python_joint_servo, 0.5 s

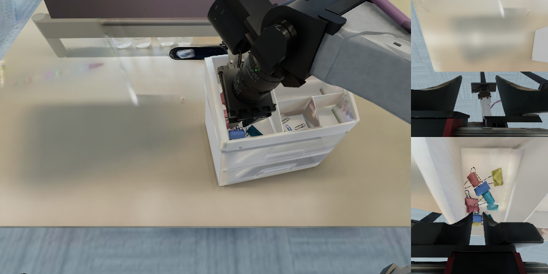R joints 38 104 99 -63 7 25, 318 -72 177, 38 13 -92, 20 -98 -6, 25. L joints 11 85 111 -88 6 10, 269 352 312, 47 -1 -88, -1 -100 1, 87. Camera 53 -4 550, 52 -1 -85, -1 -100 0
right.servo_j([0.665, 1.817, 1.735, -1.098, 0.127, 0.444])
right.gripper.move(0.025)
left.servo_j([0.195, 1.484, 1.937, -1.543, 0.103, 0.175])
left.gripper.move(0.087)

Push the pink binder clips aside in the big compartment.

right.servo_j([0.672, 1.833, 1.753, -1.090, 0.123, 0.454])
right.gripper.move(0.009)
